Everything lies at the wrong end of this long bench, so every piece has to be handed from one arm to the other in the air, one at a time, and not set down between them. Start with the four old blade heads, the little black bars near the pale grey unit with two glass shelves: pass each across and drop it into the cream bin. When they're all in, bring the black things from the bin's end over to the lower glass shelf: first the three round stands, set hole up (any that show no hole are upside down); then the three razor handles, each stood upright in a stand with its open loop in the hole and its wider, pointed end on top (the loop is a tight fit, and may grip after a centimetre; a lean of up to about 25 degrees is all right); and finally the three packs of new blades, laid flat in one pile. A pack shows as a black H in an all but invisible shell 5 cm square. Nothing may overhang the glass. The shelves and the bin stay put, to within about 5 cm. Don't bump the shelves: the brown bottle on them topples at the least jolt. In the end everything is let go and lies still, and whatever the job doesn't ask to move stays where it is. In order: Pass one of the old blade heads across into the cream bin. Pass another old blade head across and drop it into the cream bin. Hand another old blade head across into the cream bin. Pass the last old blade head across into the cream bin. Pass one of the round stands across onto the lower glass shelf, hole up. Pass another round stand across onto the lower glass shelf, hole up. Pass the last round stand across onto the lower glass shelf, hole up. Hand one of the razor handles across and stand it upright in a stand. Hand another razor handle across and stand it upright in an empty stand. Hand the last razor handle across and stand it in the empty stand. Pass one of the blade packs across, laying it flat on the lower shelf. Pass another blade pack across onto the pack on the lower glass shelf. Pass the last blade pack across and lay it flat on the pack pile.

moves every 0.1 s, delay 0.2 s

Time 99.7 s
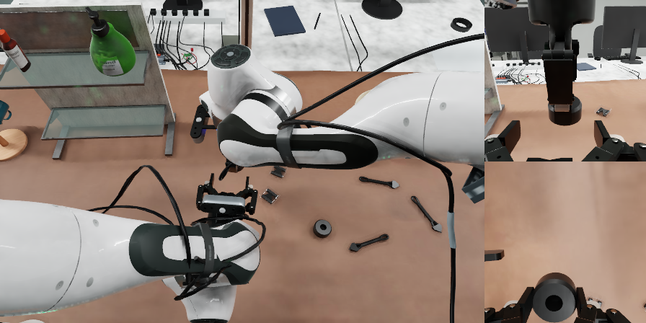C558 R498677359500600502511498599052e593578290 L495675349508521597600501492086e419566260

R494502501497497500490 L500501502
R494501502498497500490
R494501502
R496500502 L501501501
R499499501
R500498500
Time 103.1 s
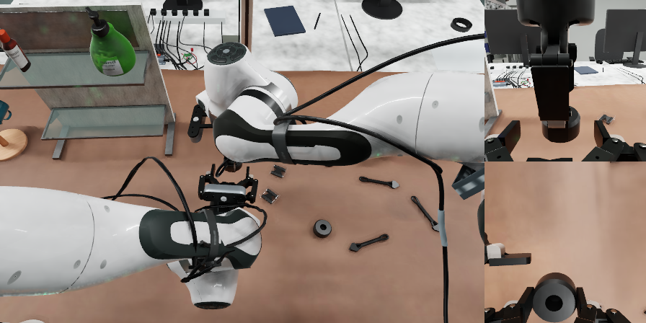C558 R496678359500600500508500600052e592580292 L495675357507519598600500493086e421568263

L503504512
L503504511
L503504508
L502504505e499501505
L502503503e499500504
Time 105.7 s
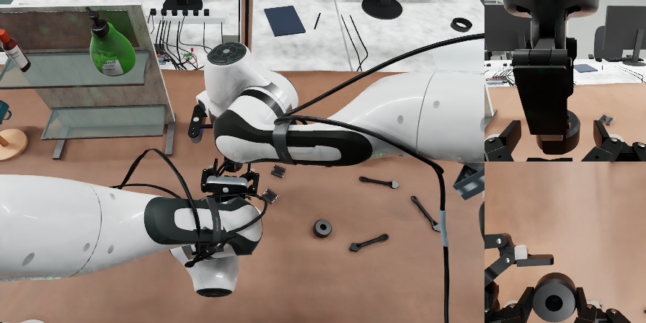C558 R497678359500600500508500600052e592580292 L497676362508521597600499492077e422570266

L499500501500500501460
L499500501500500501460
R500500500500501500536 L499500501500500501460
R500500500500501500536 L499500501500500501460
R500500500500501500536
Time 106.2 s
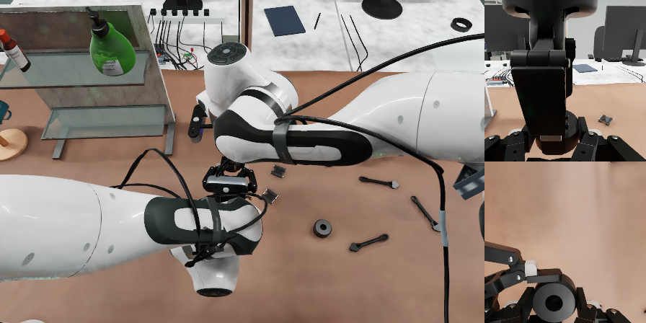C558 R497678359500600500508500600052e592580292 L497676362508521597600500492052e422570266

R500500500500501500528
R500495500500501500516
R500490500
R504481501
R508475502
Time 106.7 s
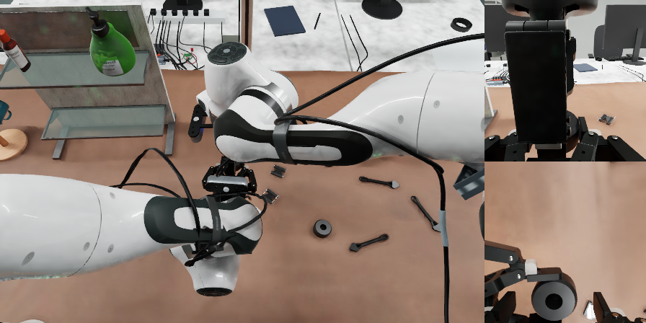C558 R497677359500600500508500600088e592580292 L497677362508521597600500492052e422570266

R516478504
R523484506498502500500
R527496507 L494500500500499500490
R529505505497501500500 L487500502500497500490
R528511504497501501500 L474501505500494500490
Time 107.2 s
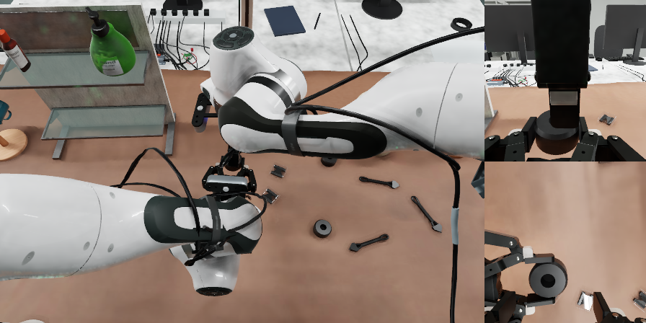C558 R501670362501600502510498599088e595577290 L496676362508521597600500492052e422570266

R525514503497500502500 L462502506500491500490
R523514503497500503500 L451503506500489499490e488493506
R523514503497500503500 L445503505500487499490e486492507
R522513503498501503500 L442501504500486498490
R522512503498501503500 L441499502500486498490
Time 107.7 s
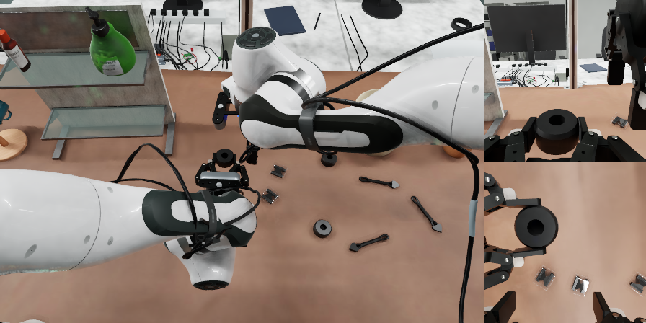C558 R511674366503600502512498599088e599574290 L491677366503521598600502496052e422570267

R521511503497501503500 L442496501500486497490
R521511503497501503500 L442495499500486497490
R521511504497501504500 L442494499500486497490
R520511504497501504500 L441494499500486497490
R521512504497501504500 L440495500500486497490
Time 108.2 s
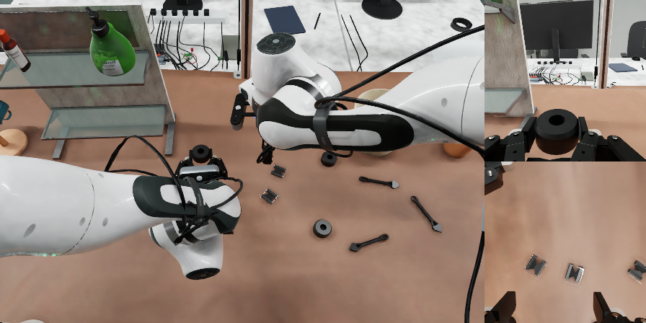C558 R522679370504600502514498599088e603572291 L471680371488521597599503512052e419569270

R520511504498501504500 L440495500501486497490
R520511504498501504500 L440496500501486497490
R520511504498501504500 L441496500501486498490
R520511504497501504500 L441496500501486498490
R519511504497501504500 L441495500501486498490e481490505
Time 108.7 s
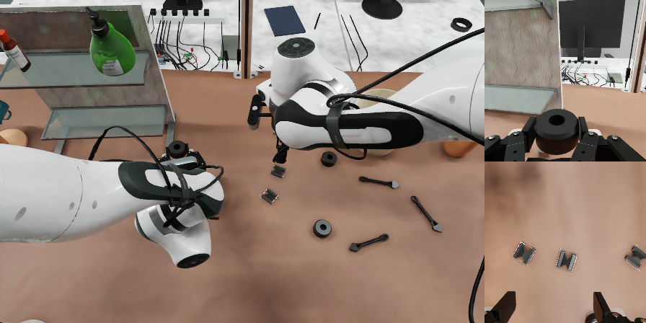C558 R532684373504600502516498599088e606571291 L454681375474522594597502526052e416567272

R519511505498501504500 L441495499501486497490e481490506
R519511505498501504500 L441495499501486497490
R519511505498501504500 L442495497501486497490
R519511505498501504500 L444495496501486498490
R519511505498501505500 L445495496501486498490
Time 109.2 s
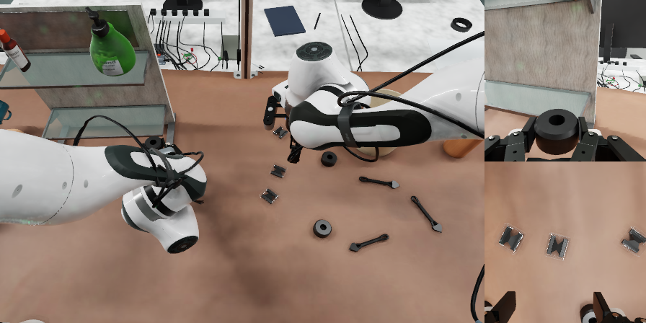C558 R542689377504600501518498598088e609570292 L435683380461522590592503539052e413567276

R518511506498502505500 L444495497501486498490
R519511506498502504500 L444495497501486498490
R519510506498502504500 L443496497502486498490
R518511506498501504500 L444496497502486497490
R517511507499501504500 L444497497501486497490
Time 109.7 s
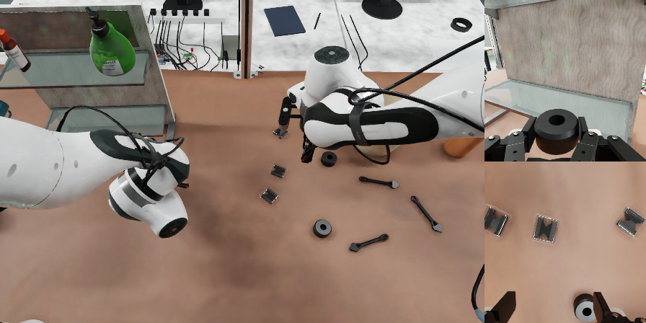C558 R553694380504600501520498598088e612570294 L418683383449522583586503552052e410567279

R517512507499501504500 L445499497501486498490
R517513508499501504500 L446500497501486498490
R518513508498501504500 L447502498501486498490
R518514509498501504500 L448504500500486497490
R516516510498501504500 L450505502500486497490e488502514
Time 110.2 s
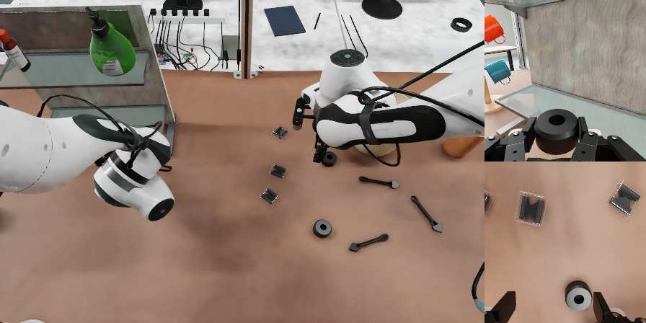C558 R561698383504600501522498598088e614570295 L401683387439521576578502562052e408567282

R515518510499502505500 L451507505500487498490
R513522510499502505500 L452507509501487498490
R512525510499502505500 L455508512501488498490
R509528509498501504500 L458509516501489499490
R507529509498501504500 L460509520500490499490
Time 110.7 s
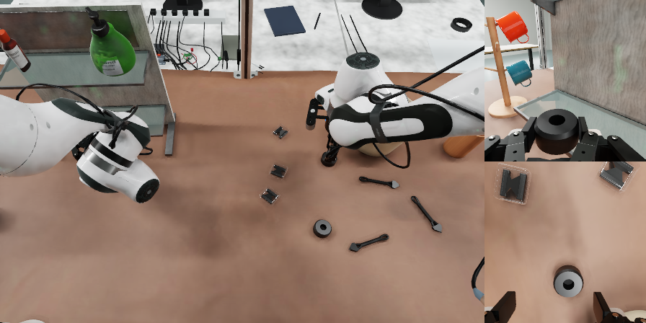C558 R572702386504600501524498597088e617571296 L382683390429521567569502573052e404567286

R504530508499501504500 L463509523500491500490
R500529508499501504500 L467508523500492500490
R498524507499500504500 L474507519500494500490
R496520506499500503500 L480509516500495500490
R494516506499500503500 L485510512500496500490
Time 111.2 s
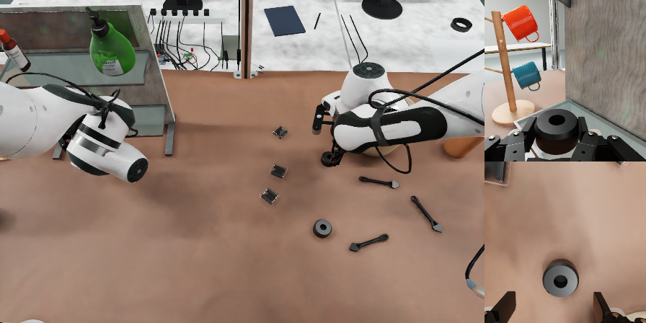C558 R578712387503600500526499597088e618574301 L366684399422521559560500580052e402571294

R494513506 L488511510500496500490
R493512507 L489511508500497500490
R493511507 L490510507500497500490
R493510508 L492508504
R493510508 L494508502
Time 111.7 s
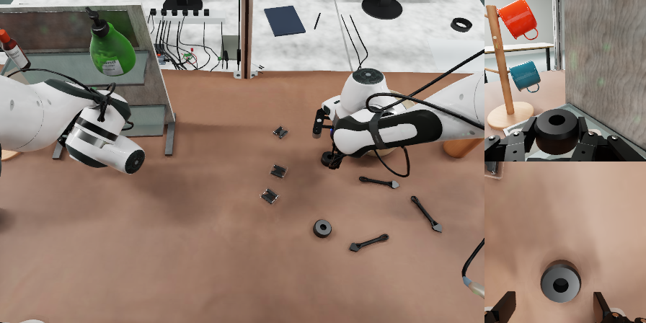C558 R578716387502600500526500597088e618576302 L361687404420521557558500581052e402575298

R493510508 L496509500
R493511508 L497511500
R493511508 L497511499
R493510508 L497509499
R493508508 L497507499501497499490
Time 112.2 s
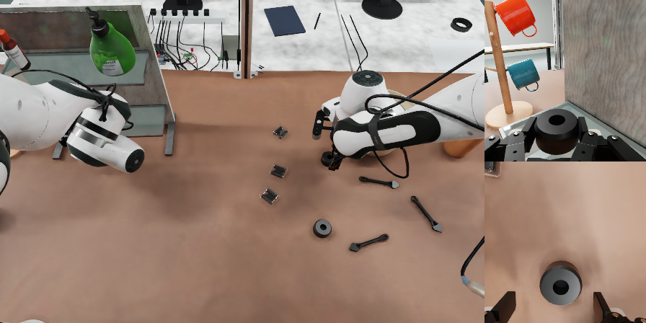C558 R579717387502600499526500597088e618577303 L360689405420520556558501582052e403577300

R493507508 L497505498501497499490
R493506509 L497504498501497498490e496502504
R493506509 L497504497501497498490e495501503
R493506509 L497504496501497498490
R493506509 L498503496501497499490
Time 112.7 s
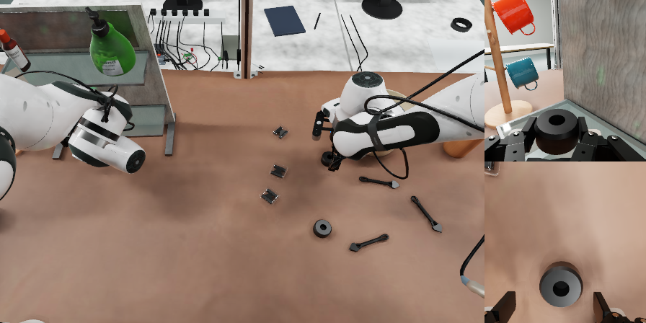C558 R579718387502600499526500597088e618577304 L360690406420520556558502582052e403578301

R493506508 L499503496
R493506508 L500502496
R494505506 L500502496
R495503504 L499502496
R495502503 L499502496
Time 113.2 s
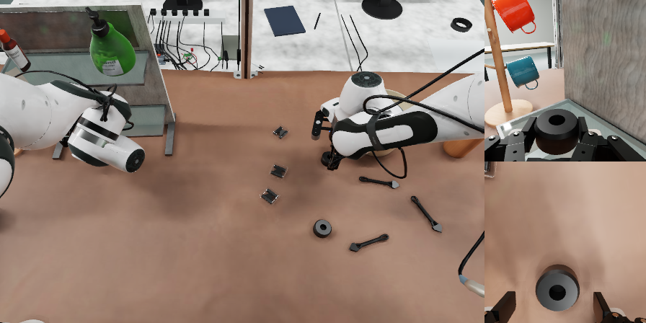C558 R578719388502600500526500597088e618578304 L359691406420521556557501582052e403578301

R496501502 L499502496
R496501502 L499501496
R496501502 L499501496
R496501502 L499500497
R496501502 L499500498
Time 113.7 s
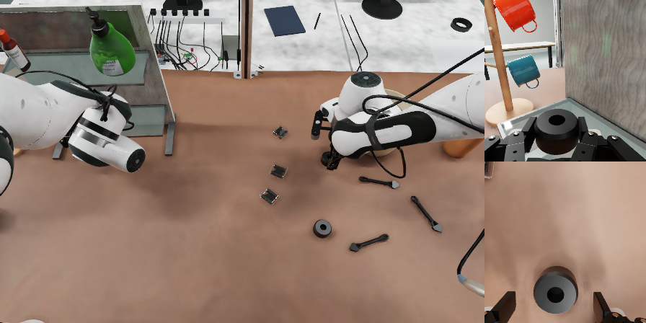C558 R578719388501600500525500597088e618579305 L359691405419521555557501582052e402578301

R496501502 L499500498
R496501501
R497501501
R498501500
hold
